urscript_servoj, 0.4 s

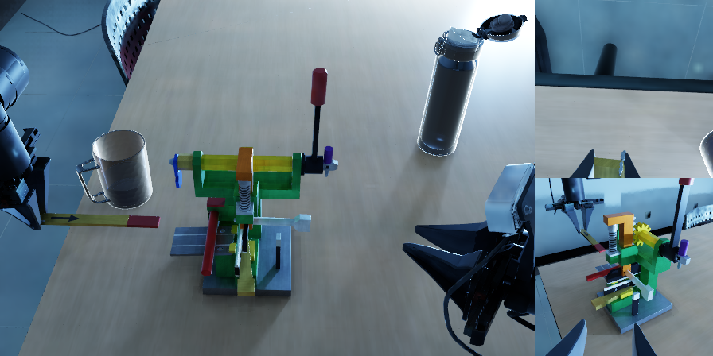R joints -6 70 31 28 -63 -9, 319 -177 196, 52 85 -12, 85 -52 -5, 27. L joints -2 128 121 -81 6 -91, 439 278 91, 1 -12 -99, 100 1 1, 16. Camera -58 -41 600, 75 3 -65, 5 -100 0
servoj([-0.0972, 1.2201, 0.5346, 0.4928, -1.0935, -0.1544]) # right
rq_move(173) # right
servoj([-0.0267, 2.2327, 2.1141, -1.4191, 0.1001, -1.5821]) # left
rq_move(207) # left

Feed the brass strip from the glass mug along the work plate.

rq_move(171) # right
servoj([-0.0280, 2.2307, 2.1101, -1.4319, 0.1043, -1.5859]) # left
rq_move(255) # left
